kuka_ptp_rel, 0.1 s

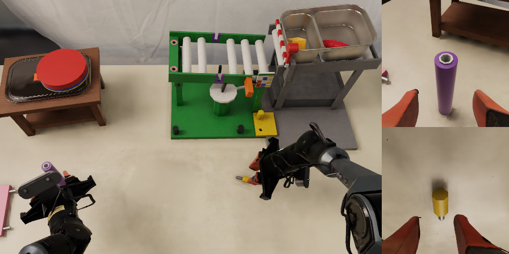R joints 6 107 -54 41 41 79, 323 -183 49, 12 41 -90, -96 27 0, 35. L joints -32 81 -18 -89 -52 39, 280 310 127, 74 46 -50, 52 -85 0, 51. Camera -2 -8 849, 51 -1 -86, -2 -100 0

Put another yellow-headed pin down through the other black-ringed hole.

R: PTP_REL {A1 0.33, A2 0.54, A3 0.08, A4 0.60, A5 -0.58, A6 -0.43}
R: GRIP(34.1)
L: GRIP(51.7)
